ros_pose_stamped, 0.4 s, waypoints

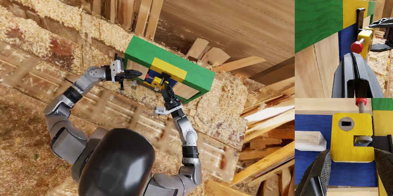R 344 -31 187, 62 79 -1, -1 2 100, 50. L 333 85 206, 55 -84 0, -84 -55 0, 0. Camera 71 32 857, 28 -3 -96, 46 -87 16
right_pose: {position: {x: 0.3440, y: -0.0306, z: 0.1871}, orientation: {x: 0.225, y: 0.674, z: 0.663, w: 0.235}}
right_gripper: {position: 0.0501}
left_pose: {position: {x: 0.3330, y: 0.0847, z: 0.2058}, orientation: {x: 0.623, y: -0.336, z: 0.621, w: 0.336}}
left_gripper: {position: 0.0000}

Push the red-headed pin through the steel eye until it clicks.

right_pose: {position: {x: 0.3442, y: -0.0306, z: 0.1871}, orientation: {x: 0.225, y: 0.674, z: 0.664, w: 0.235}}
right_gripper: {position: 0.0076}
left_pose: {position: {x: 0.3341, y: 0.0795, z: 0.2065}, orientation: {x: 0.622, y: -0.338, z: 0.621, w: 0.336}}
